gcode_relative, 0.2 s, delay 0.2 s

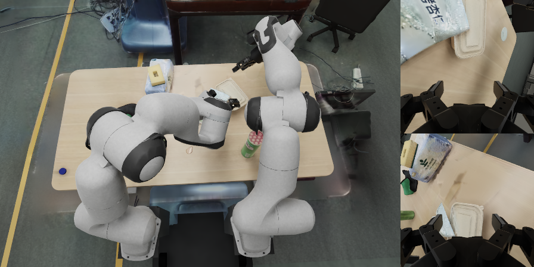R 714 -233 147, -7 64 -77, 53 -63 -57, 85. L 475 -181 143, 30 -62 -73, 37 -63 68, 85. Camera -19 -11 1130, 37 -2 -93, -3 -100 1

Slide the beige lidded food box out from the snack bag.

T1 G91 G1 X0.0 Y-0.9 Z-0.7 A-0.1 B0.1 C0.1 S84.8
T2 G91 G1 X0.0 Y0.0 Z0.0 A0.0 B0.0 C0.0 S84.7
